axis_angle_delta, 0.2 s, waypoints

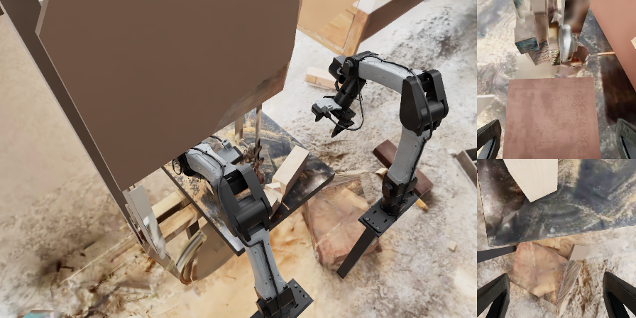R 311 -263 113, 5 43 -90, 99 -13 -1, 79. L 388 99 79, -5 -62 -79, -100 7 0, 97. Camera -105 465 1015, 45 -37 -81, -64 -77 0

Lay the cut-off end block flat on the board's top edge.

right position: 0.3 -0.3 0.7; rotation: -0.27 -0.85 -0.45 2.0; gripper: 8.0
left position: 0.0 0.3 -0.3; rotation: 0.61 0.76 0.24 0.5; gripper: 9.8
